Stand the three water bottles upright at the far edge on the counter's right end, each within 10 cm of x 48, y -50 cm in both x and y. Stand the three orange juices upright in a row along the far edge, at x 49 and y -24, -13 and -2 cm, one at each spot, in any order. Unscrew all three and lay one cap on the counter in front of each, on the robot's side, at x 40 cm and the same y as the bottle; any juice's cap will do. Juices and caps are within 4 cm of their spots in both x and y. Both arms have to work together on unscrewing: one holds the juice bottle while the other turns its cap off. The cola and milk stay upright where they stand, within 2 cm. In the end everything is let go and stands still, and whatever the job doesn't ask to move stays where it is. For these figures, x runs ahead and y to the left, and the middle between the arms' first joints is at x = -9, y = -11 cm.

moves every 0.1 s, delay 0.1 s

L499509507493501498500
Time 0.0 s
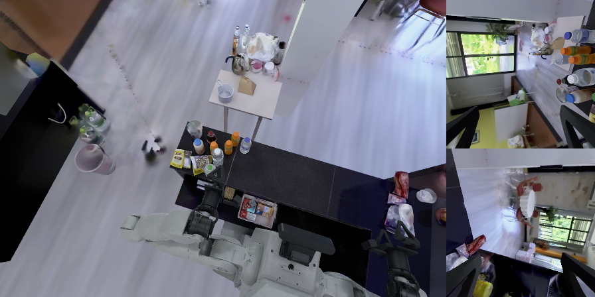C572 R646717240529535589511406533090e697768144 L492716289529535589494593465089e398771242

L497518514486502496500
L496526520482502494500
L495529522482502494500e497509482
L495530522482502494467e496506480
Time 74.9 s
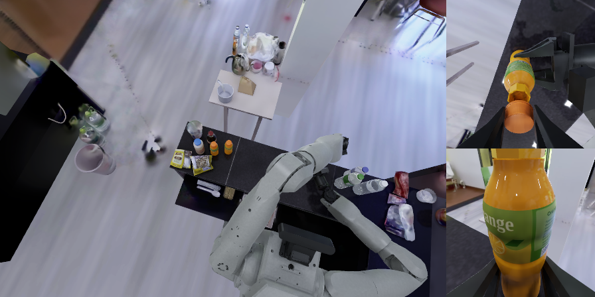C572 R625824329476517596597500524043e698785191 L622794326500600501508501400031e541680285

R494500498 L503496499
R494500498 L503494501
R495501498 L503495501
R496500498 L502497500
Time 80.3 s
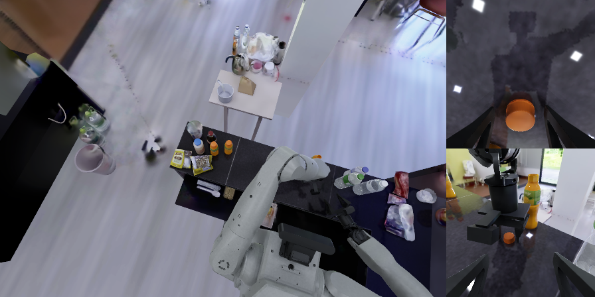C572 R638809275463517591592500538072e698745140 L617836304501600500401501487055e544699296

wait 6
L500488500
L500476500
L498466502
L497458506
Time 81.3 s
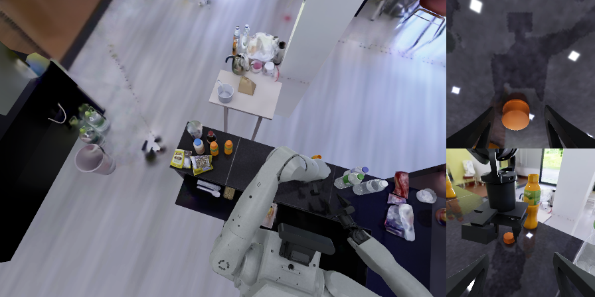C572 R638809275463517591592500538072e698745140 L616831302500600499401500488055e542696295

L489460510
L483463510
L476471511
L472475513e466482501
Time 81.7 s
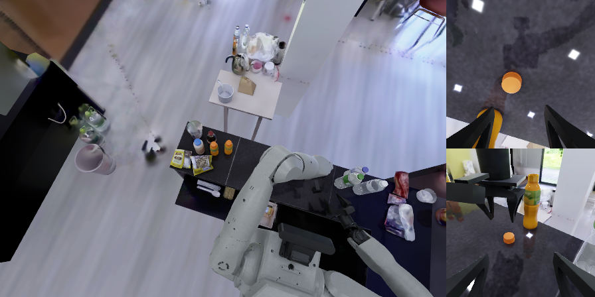C572 R638809275463517591592500538072e698745140 L611818305501600500401501488055e533687293

L467481515e465485503
L466485515500498499500
L466487515
L467487514500498499500
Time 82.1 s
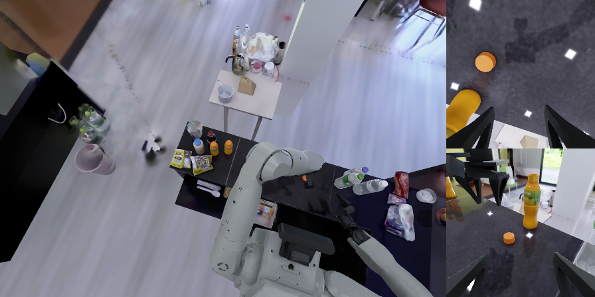C572 R638809275463517591592500538072e698745140 L597813310500600500401500486055e522682294

L468487514500497499500
L467487514
L467487514501498499500e474485493
L467487514501498499500e474485492
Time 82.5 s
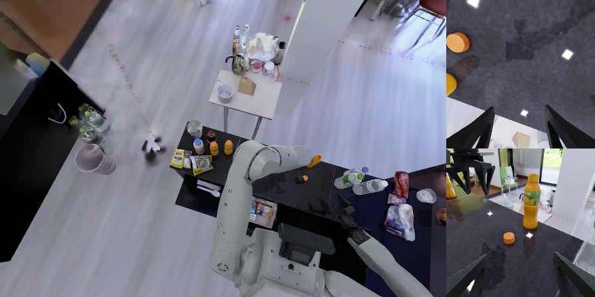C572 R638809275463517591592500538072e698745140 L584809315500600500402500482055e511677293

L468486514500498500500
L469486513500497499500
L468487513500497499500
L466488514
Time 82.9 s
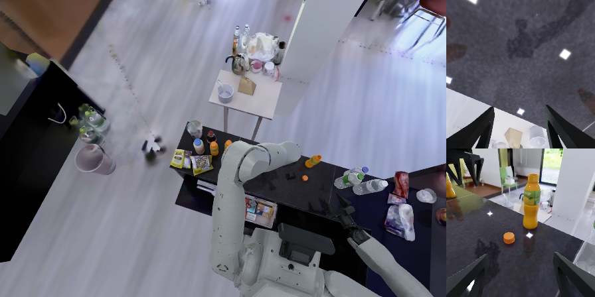C572 R638809275463517591592500538072e698745140 L571806321500600500402500479055e501673291

L467487514500498499500
L468487513501497499500
L467487513500497499500e461499496
L468487513e459501496
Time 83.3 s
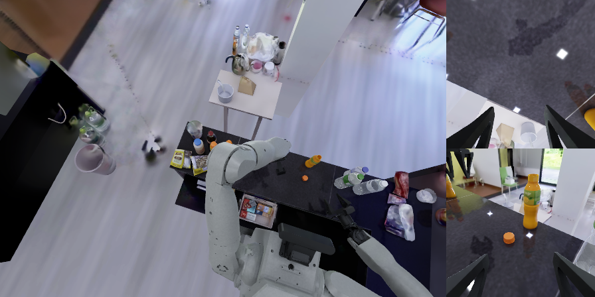C572 R638809275463517591592500538072e698745140 L558802326499600501403500476055e489672289

L467489513500497498500
L466489513500497499500
L468487512500498499500
L468487513500498499500
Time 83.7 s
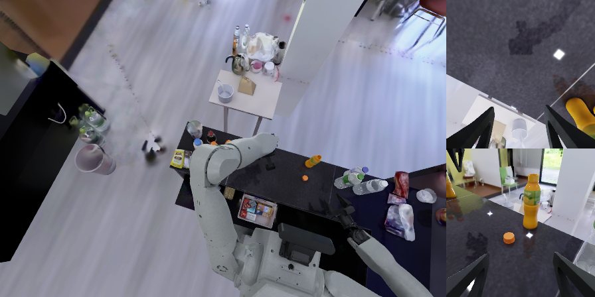C572 R638809275463517591592500538072e698745140 L544799331500600500404500473055e476672287

L468487514501497499500e463504491
L467488514e461506492
L468488513500497498500
L466488513500497499500
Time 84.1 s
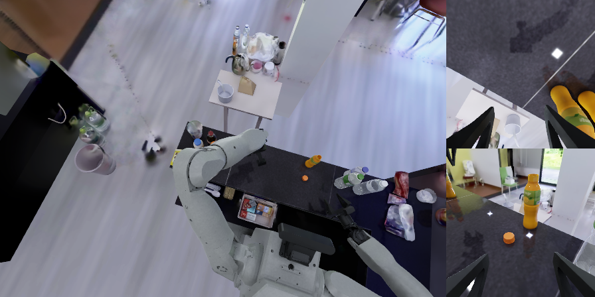C572 R638809275463517591592500538072e698745140 L531796335500600500405500469055e464673283

L468487514
L469487514501498499500
L468487514500497499500e467509489
L469488514e467511490
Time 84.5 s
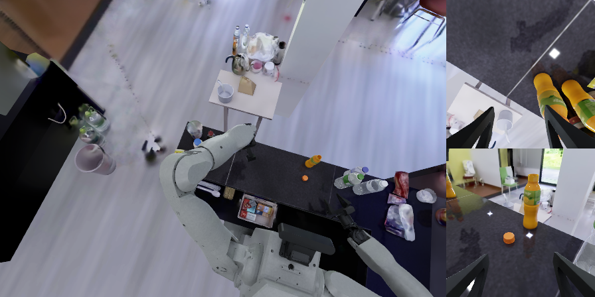C572 R638809275463518591592500538072e698745140 L518792341499600500406499467055e455674279

L480492509501498498500
L483494507
L485493506500499500500
L484492507
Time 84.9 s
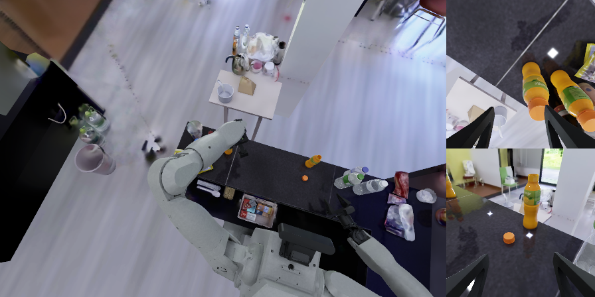C572 R638809275463518591592500538072e698745140 L510790344500600500406500465055e448676277

L485493507
L493495504
L495496503501499499500e490505497
L493497502e490505497
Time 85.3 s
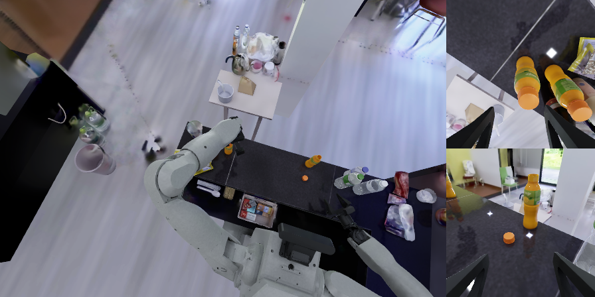C572 R638809275463518591592500538072e698745140 L506789345500600500407500464055e445677276

L492496503
L493495504
L493495504500499500500
L492496503
